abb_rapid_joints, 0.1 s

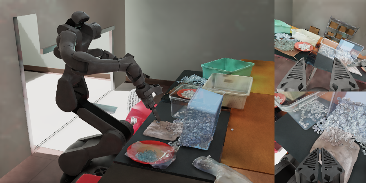R joints 4 -56 -86 -107 106 -53 -31, 555 -115 42, 36 24 -90, 56 -83 0, 10. L joints 141 -17 -9 -167 -18 31 -12, 359 247 179, 94 -3 -35, 10 -94 33, 119. Camera 1012 -1729 827, -32 88 -34, 94 34 0
T_ROB_R: MoveAbsJ [3.5,-55.9,-86.0,-107.5,105.6,-53.3,-30.5], vmax, fine, tool0;
T_ROB_R: g_MoveTo 10.2;
T_ROB_L: MoveAbsJ [140.6,-17.2,-9.1,-166.9,-17.8,30.8,-12.1], vmax, fine, tool0;
T_ROB_L: g_MoveTo 118.8;

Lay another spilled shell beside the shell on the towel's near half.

T_ROB_R: MoveAbsJ [3.0,-56.6,-86.1,-108.1,104.8,-52.8,-30.1], vmax, fine, tool0;
T_ROB_R: g_MoveTo 5.6;
